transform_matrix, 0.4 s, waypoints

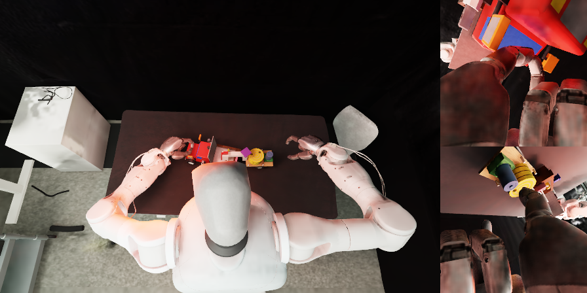R 396 -338 175, 6 47 -88, -100 4 -5, 58, tips -61 -59 200, -58 -129 201, -28 -77 96, -8 -81 90, 9 -89 81. L 461 138 105, 7 -78 -62, 98 -4 17, 0, tips -44 90 187, -45 96 188, -29 79 95, -10 81 92, 9 88 82. Camera -14 21 1248, 38 -2 -92, -5 -100 0
right matrix: -0.015 -0.998 0.060 0.396 -0.880 0.042 0.474 -0.338 -0.475 -0.046 -0.879 0.175; gripper: 0.058; thumb: -0.061 -0.059 0.200; index: -0.058 -0.129 0.201; middle: -0.028 -0.077 0.096; ring: -0.008 -0.081 0.090; little: 0.009 -0.089 0.081
left matrix: 0.159 0.985 0.073 0.461 0.621 -0.042 -0.782 0.138 -0.767 0.169 -0.619 0.105; gripper: 0.000; thumb: -0.044 0.090 0.187; index: -0.045 0.096 0.188; middle: -0.029 0.079 0.095; ring: -0.010 0.081 0.092; little: 0.009 0.088 0.082

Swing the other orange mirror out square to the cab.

right matrix: -0.016 -0.998 0.061 0.396 -0.879 0.043 0.475 -0.338 -0.476 -0.046 -0.878 0.176; gripper: 0.060
left matrix: 0.151 0.985 0.080 0.437 0.623 -0.032 -0.781 0.155 -0.767 0.168 -0.619 0.104
